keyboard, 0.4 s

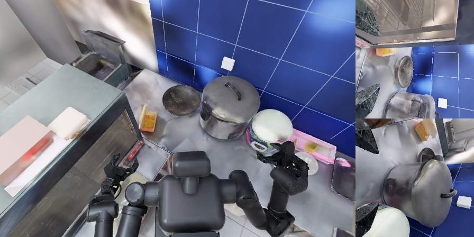R 464 1010 457, -34 57 75, 91 -2 42, 95. L -305 1035 431, 25 28 93, 97 -1 -25, 95. Camera 1419, -2 84 55, 100 2 0

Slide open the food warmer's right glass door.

L> a3 f6 w28 i3 q10 j1 x22
